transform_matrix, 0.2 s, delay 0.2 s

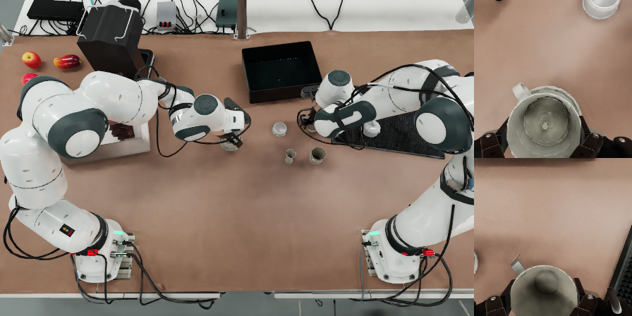R 457 -288 39, 8 2 -100, 18 -98 0, 70. L 385 56 68, 18 -19 -96, -72 -70 0, 76. Camera -191 18 1187, 40 1 -92, 0 -100 -1
right matrix: 0.980 0.182 0.082 0.457 0.181 -0.983 0.018 -0.288 0.084 -0.003 -0.996 0.039; gripper: 0.070
left matrix: 0.672 -0.718 0.181 0.385 -0.693 -0.696 -0.191 0.056 0.263 0.003 -0.965 0.068; gripper: 0.076

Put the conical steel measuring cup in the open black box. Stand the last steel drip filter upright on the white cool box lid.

right matrix: 0.981 0.182 0.069 0.449 0.181 -0.983 0.010 -0.290 0.070 0.003 -0.998 0.058; gripper: 0.030
left matrix: 0.673 -0.719 0.173 0.383 -0.697 -0.695 -0.174 0.071 0.245 -0.003 -0.969 0.091; gripper: 0.036
